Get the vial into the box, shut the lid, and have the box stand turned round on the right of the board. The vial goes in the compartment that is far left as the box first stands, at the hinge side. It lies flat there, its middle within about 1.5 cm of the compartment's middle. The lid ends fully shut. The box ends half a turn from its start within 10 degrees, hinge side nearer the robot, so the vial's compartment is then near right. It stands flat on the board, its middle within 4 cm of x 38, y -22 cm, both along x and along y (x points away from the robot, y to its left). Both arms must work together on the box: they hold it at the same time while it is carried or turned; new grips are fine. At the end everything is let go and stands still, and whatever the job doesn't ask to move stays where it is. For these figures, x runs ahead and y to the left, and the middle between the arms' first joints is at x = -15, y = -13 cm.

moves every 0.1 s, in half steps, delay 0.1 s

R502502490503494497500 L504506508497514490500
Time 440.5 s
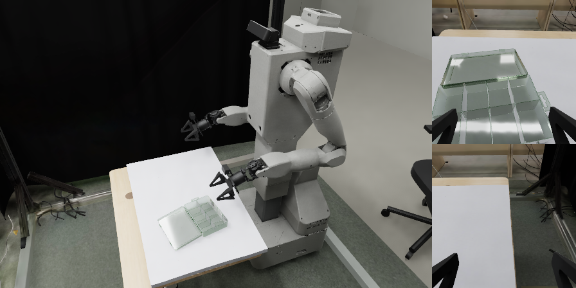C534 R451753639412536470468499595089e603743686 L495754523413537468466500594089e643742581

R503508480505488491500 L505510515496526482500
R503506475508484490500 L508510514494534476491
R501502473507482492500 L509508510491534478491
R503504474507482492500 L507506511491534478491
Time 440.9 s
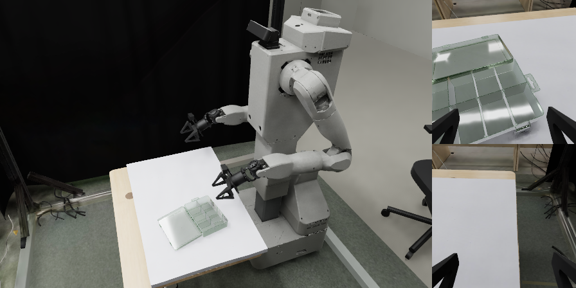C534 R452754635417542464459498591089e599744690 L497758528414550486487505599080e646741568

R503506475508484490500 L507506509491532478500
R503506475508484490500 L506506513493534478494
R503504474508484490500 L505506510492534480500
R503504475507484492500 L505506508492532480493
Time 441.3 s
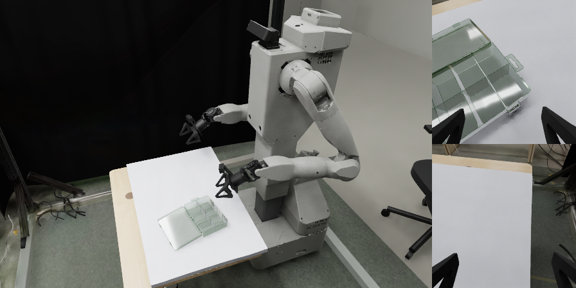C534 R452755631424550458450497586089e592745695 L499760532422562504512508599073e647738547

R503506475507484492500 L505508510491532478495
R503506475508484490500 L505508510491534478493
R503506475508484490500 L504508508491534478500
R503506475508484490500e449502534 L504508501491534478493e460456377
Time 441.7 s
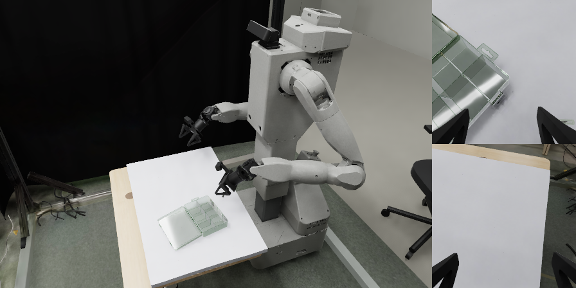C534 R453755625432556452441496580089e585746699 L501762538435574519536508593063e644732526

R502508477508484490500e446500536 L503506503491534478495e453452378
R501508479510484491500 L503506503491534478493e445448384
R499508478509484493500 L503506503491534478500
R503508475508484490500 L500504500492534480494
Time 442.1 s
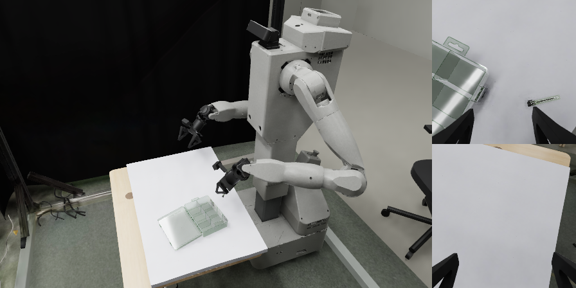C534 R454756620441562448432497573089e574746705 L504766542455584530558502581054e635724506

R502508477508484490500 L497500497492534482500
R499506478508484490500 L495500496493536491495
R498506482510484491500e366444621 L496500500497538497500
R499510485512482490500e345428626 L496502500497538501500
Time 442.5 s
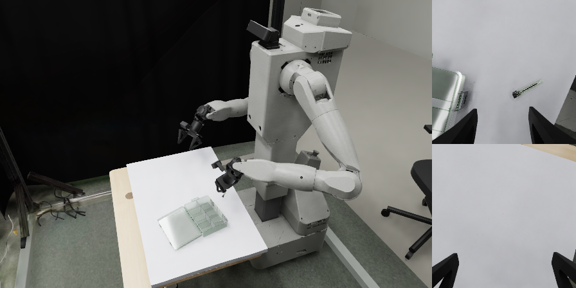C534 R455756615450566444426500567089e562743713 L506767546472588538578497563048e625716493

R500512483515480488500e334418616 L496504500499538504500
R499512480516478487500e330414602 L498504506501540503500
R496512482517476487500e330410585 L499506504501538503500
R493510485517476487500e336410570 L494504504500538504494
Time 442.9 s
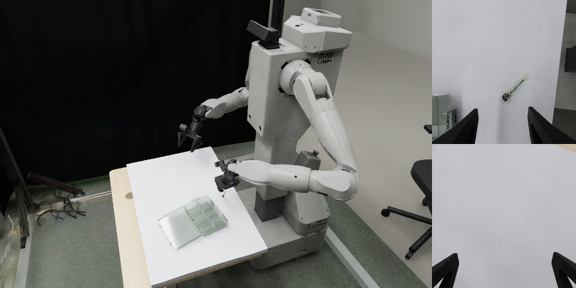C534 R456757610459571443420502560089e546736724 L507769548482588545591497541048e619713488

R488508487517478489500e347412552 L495504507501538503494
R486506486517478489500e356414537 L497504509501540503494
R489506483515478488500e366418523 L495504509500538504500
R490506481515478488500e371420514 L493504512503538503500
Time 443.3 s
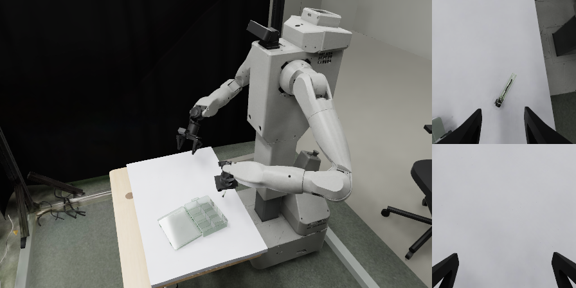C534 R458759605471577443413504549089e525725731 L509772550497587549599498510040e612712486

R489504479515478488500e375420505 L496504516504540501500
R487502478513478488500e377420497 L494504515503540503500
R487502476513478488500e378418491 L494504517502538505500
R488502481512480490500e391424490 L493508512503526503494
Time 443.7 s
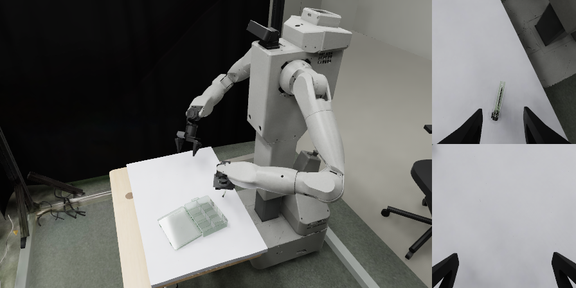C534 R458760601481581444409507541089e511717731 L511774554511586550598498482040e606714487

R487500484510484491500e406430489 L493512506501514503494
R485498488509486493500e419436489 L496514500500508500500
R484498492508490495500e431444492 L497514501500506500500
R483496494506492496500e443450492 L495514502502506501500
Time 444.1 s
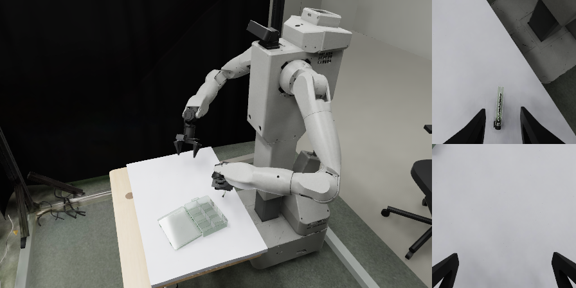C534 R459761599489584447407510535089e500710730 L511777555515586549597498474034e603716488

R485494494505494498500e453458494 L494512504501508503500
R486494497 L495510502501506503500
R487494500 L495504502
R495502502e493490502 L496500500
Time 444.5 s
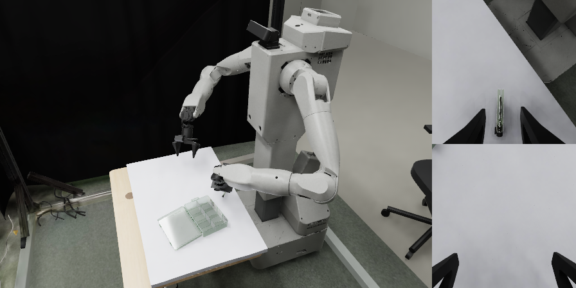C534 R457759597491585448406510532089e494704729 L511779555516585550596500471034e602717489

R499506504e493490502 L496498499
R498504506 L496498499
R494500504 L496498500
R497502503 L496498500
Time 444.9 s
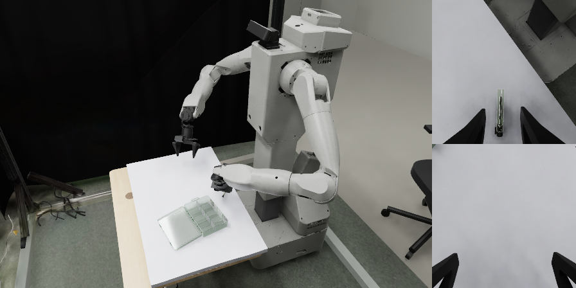C534 R458760597492585448406510532089e493703729 L511779555516585550596500470034e602717489

R501504503
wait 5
L501506503
L500510506
L500508504
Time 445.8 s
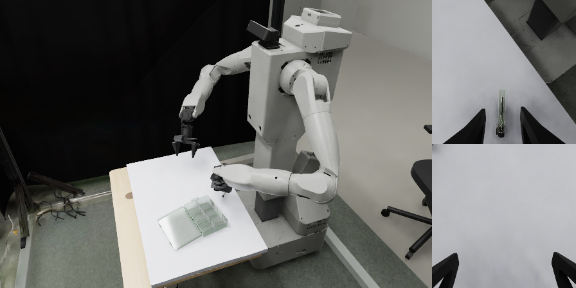C534 R457760598491585448406510532089e493703729 L510779555516585550596500470034e602717489

L502510507
L504512508
L503516510
L503516510
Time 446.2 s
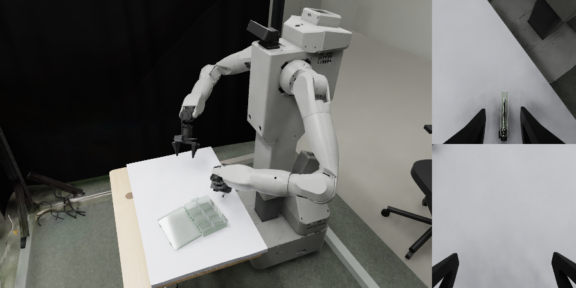C534 R457760598491585448406510532089e493703729 L510781556515586549595500470034e601718490

L502516507
L504516508
L504516506
L507514505
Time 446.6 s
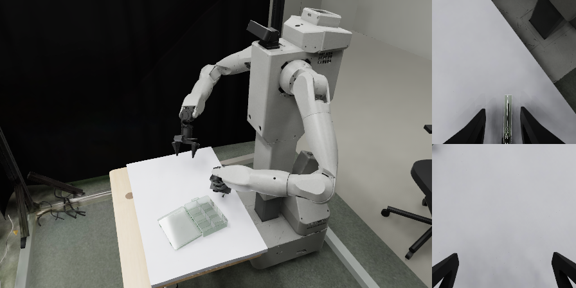C534 R457760598491585448406510532089e493703729 L510783557515586549595501470034e601719491

L506514502
L504512501
L504512501
L505512504
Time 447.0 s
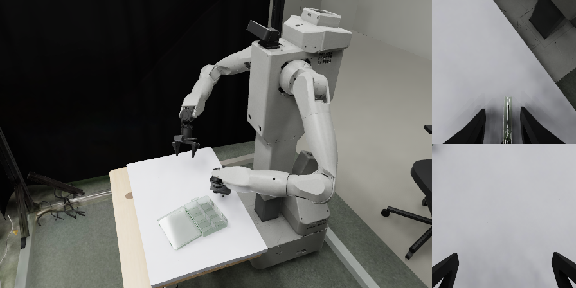C534 R457760598491585448406510532089e493703729 L510784557515586549595500470034e601720491

L506512502
L506514502
L500500500
hold
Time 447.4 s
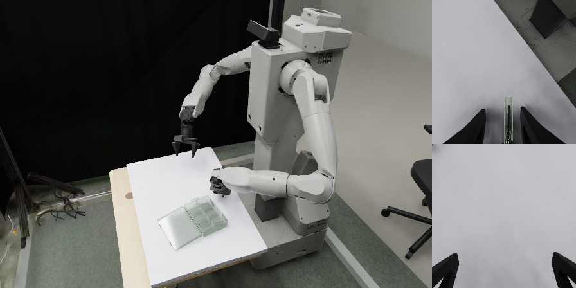C534 R457760598491585448406510532089e493703729 L509785557515586550595501470034e601720491

hold
L502504501
L502504501500500500472
L502502501500500500472
L504502500500502500486
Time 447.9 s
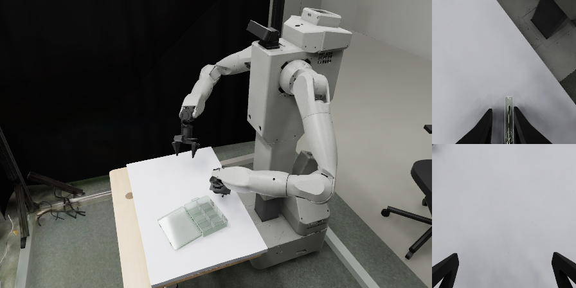C534 R457760598491585448406510532089e493703729 L509785557515585550595501470007e601720492

hold
hold
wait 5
R503500486500494500500 L494478481500498500500
R508502473498490499500 L488456464500494500500
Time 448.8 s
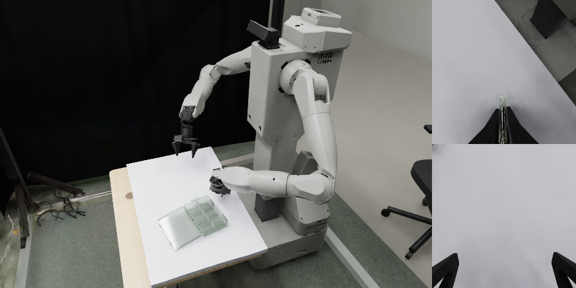C534 R458760598492585448405510531089e492703728 L509785557515585550595501470007e601719491

R505500470497490501500 L485446454500494500500
R508498460497488503492e463478474 L479454452500482500500
R512500455497486503492e457472471 L479464458502472501500
R505494451497486503492e456474464 L482474461504464501500
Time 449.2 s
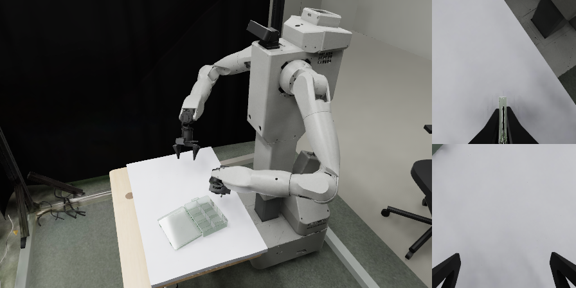C534 R461763593497585448403510523081e489701725 L505776549509585552598501481007e604715488

R499484444494486504500 L492486463504462500500
R500484442494486504494 L496492464505460498500
R509496448495486502500 L497492467505462498500
R515506452497484501494e466486460 L493488466504462500500
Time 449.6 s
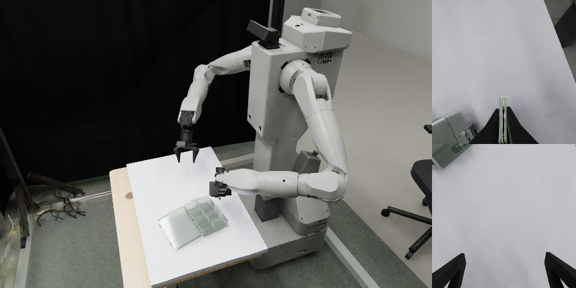C534 R461761583499583444401509514074e482699718 L503774542494583555600502509007e610712486

R517504453497484501500e464480459 L490486464504462501500
R506492449497486503494 L492488465504462500500
R497484444493486506500 L495490468505462498500
R507492447494486504495 L495490468505460498500
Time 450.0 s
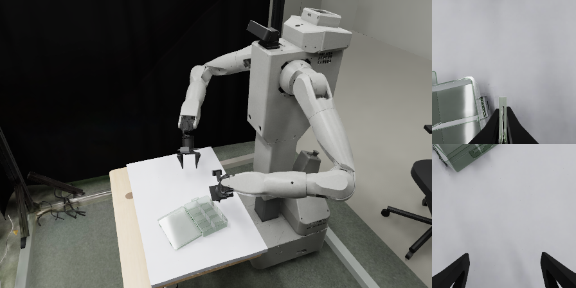C534 R464763576505582444400509505067e478697712 L500772535480582553595502533007e616710485

R514500452497486501500e472486455 L495488468504462500500
R517504453497486501494e472484454 L495490468504462500500
R512498451497484503500 L494490470504462500500
R506486444494486504494 L493492472505462498500
